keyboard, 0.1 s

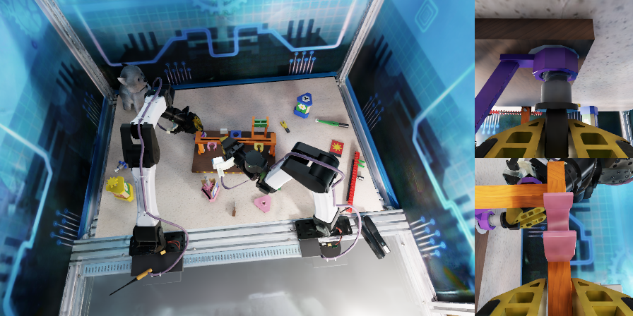R -74 835 511, -67 2 74, 0 -100 2, 14. L -182 907 627, 71 70 -1, 2 0 100, 12. Camera 982, -2 89 47, 100 2 0

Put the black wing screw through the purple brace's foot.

R> x14 L> d1 x12
